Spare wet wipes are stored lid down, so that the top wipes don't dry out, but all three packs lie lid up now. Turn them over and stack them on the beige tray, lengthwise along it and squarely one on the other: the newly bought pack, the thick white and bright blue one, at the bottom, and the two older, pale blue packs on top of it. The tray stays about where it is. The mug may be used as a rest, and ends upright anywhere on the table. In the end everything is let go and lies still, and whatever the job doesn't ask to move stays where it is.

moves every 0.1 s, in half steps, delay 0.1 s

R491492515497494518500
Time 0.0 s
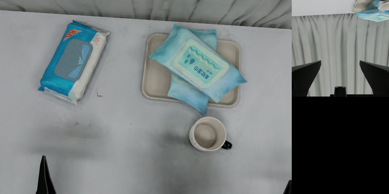C577 R576627239513514598401496513084 L447622253511504599401501511084

R480484531492490535500
R468474562492484559500
R463472583489484575500
R465490601486486585500
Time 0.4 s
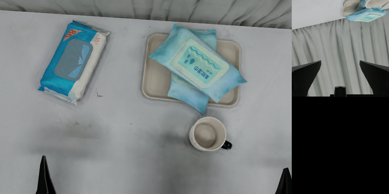C577 R573627244504523597403479510084 L447622253511504599401501511084

R467504610482488587500
R473534612478490586494
R475552610475492584494
R482566591475494576495
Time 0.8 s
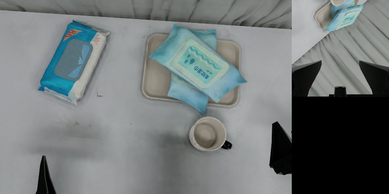C577 R567632264481535592426434510082 L447622253511504599401501511084

R487568575476496566500
R489562553481498551500
R491558541483500543500
R495530522492500525500
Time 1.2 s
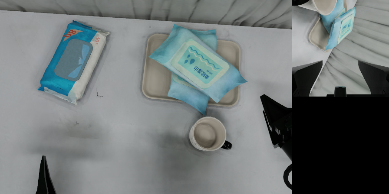C577 R564648279462539584462411525078 L447622253511504599401501511084

R499508510499500510500
R500496504
hold
hold
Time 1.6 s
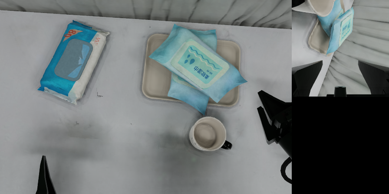C577 R563650281459538583469409527078 L447622253511504599401501511084

hold
hold
hold
hold
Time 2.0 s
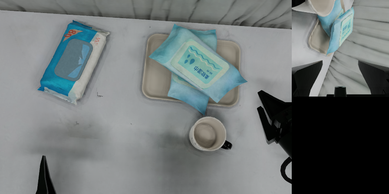C577 R563650281459538583469409526078 L447622253511504599401501511084

R476518508
R455536515498500498500
R445544520
R451540521
R473522514
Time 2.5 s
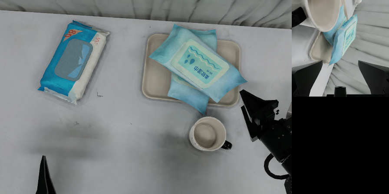C577 R555657283457539582468409527078 L447622253511504599401501511084

R490506507
R502498504
hold
hold
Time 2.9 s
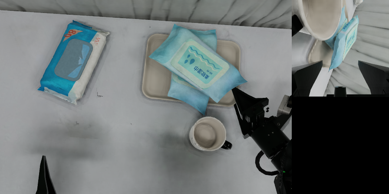C577 R553658285458538582468409527078 L447622253511504599401501511084

hold
hold
hold
R489514511498500498494
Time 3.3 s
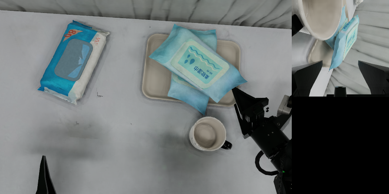C577 R553658285459539582468409527078 L447622253511504599401501511084

R480526525498500498494
R471522546500500500495
R470510560
R472500560
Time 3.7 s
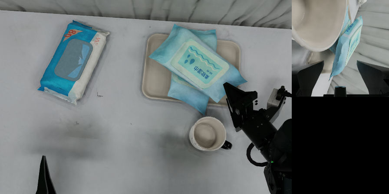C577 R549662291459539582468409527071 L447622253511504599401501511084

R475504550
R479508541496500500494
R480508537496500500494
R489488523504500506486
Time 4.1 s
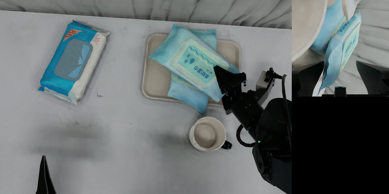C577 R544663301459540582468409528068 L447622253511504599401501511084

R495472508511500513489
R500464500515498517477
R504462500517498519482
R504470500513498513460
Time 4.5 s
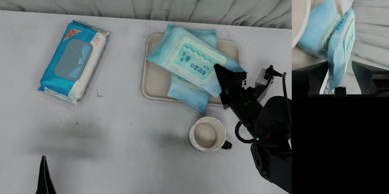C577 R544661302458534584474407525045 L447622253511504599401501511084

R500478502511498507460
R498482504508498503470
R498480506508498501472
R498480506508496501472
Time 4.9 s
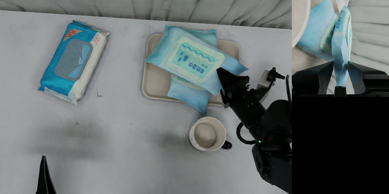C577 R544660302457531585477406524029 L447622253511504599401501511084

R498480504508496501472
R500452502508498501490
R500426500508498501490
R508416463510478505490
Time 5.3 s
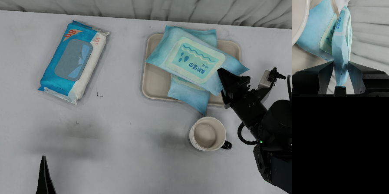C577 R545658301457532585477406524029 L447622253511504599401501511084

R513426427513458511490
R511458389511432515490
R508476375511418519490
R500482380509420519490
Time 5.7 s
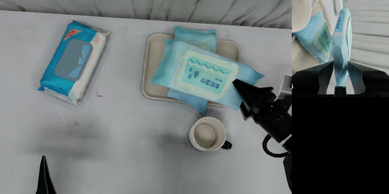C577 R549648288435523573480403514028 L447622253511504599401501511084

R499484388507428518490
R496488416505446514490
R496490432503460514490
R492490444501470514490
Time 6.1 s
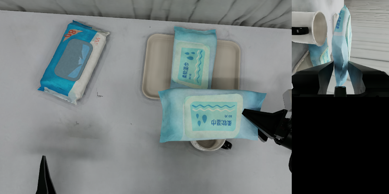C577 R552648273413518546482402504028 L447622253511504599401501511084

R491488449499474520490
R489486457499480522490
R490480463500484524490
R490470475500492526490
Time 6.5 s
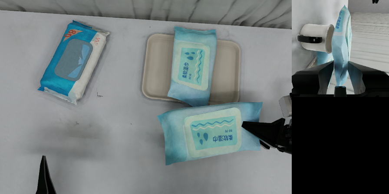C577 R552652267408521534478402501028 L447622253511504599401501511084

R491464485498498526490
R491460493498502526490
R492460495496502526490
R494462494496504526490
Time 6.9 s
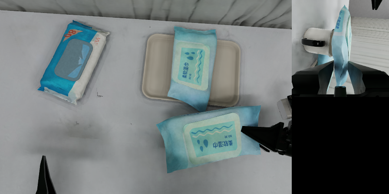C577 R552653265407520531478402499028 L447622253511504599401501511084

R494462496496504526490
R494466498496504524490
R496470500497502518490
R498480500499502512490
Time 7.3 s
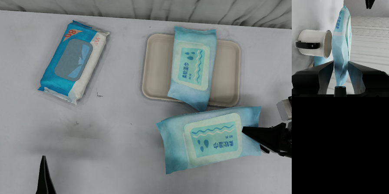C577 R551651265406515531484401500028 L447622253511504599401501511084

R498488500500500506490
R500496500
hold
hold
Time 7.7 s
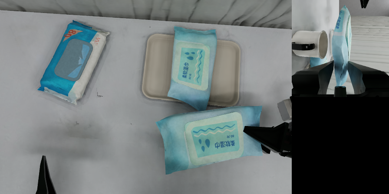C577 R551648264406511532489401501028 L447622253511504599401501511084

hold
hold
hold
hold
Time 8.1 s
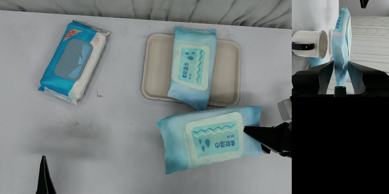C577 R551648264406511531489401501028 L447622253511504599401501511084

R508512501488508497490
R514526503473514492490
R516540505475512490490
R514550507481510489490
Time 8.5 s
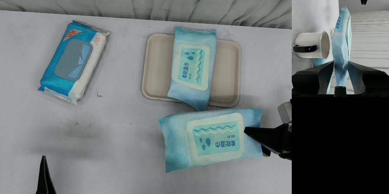C577 R552649264407512534490401508028 L447622253511504599401501511084

R508546503489506491514
R504536502493502492500
R504522504497500492516
R506530502497500484506
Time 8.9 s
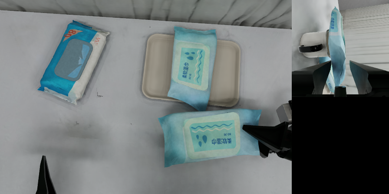C577 R553653265408512537493401516041 L447622253511504599401501511084

R512532501497500482520
R518534501497500480518
R530536500497502478522
R540536501495504478513
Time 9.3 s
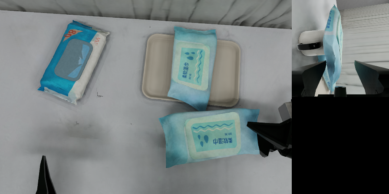C577 R554652266408511537495401515062 L447622253511504599401501511084

R561534520494516470512
R574534535492526462507
R569526578512526439500
R557520612531522424500
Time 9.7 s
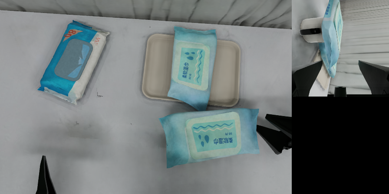C577 R565651270413515547490402514080 L447622253511504599401501511084

R524488627544514409481 L509480507482508505500
R502458624546512403481 L517462513466514508500
R477452608546504401472 L524442534454522509500
R468464590542498403482 L525448550444528508500
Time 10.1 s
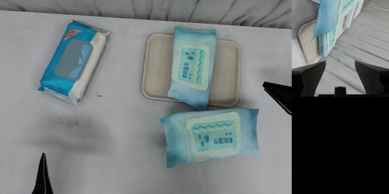C577 R565644287422533554456411491063 L448618255515514598401500515084

R440502566534486410482 L523462577440532502500
R415522554532476414491 L522472591438532496500
R395536545529472424488 L515498609437532486500
R389542543526472432492 L508514618439530480500
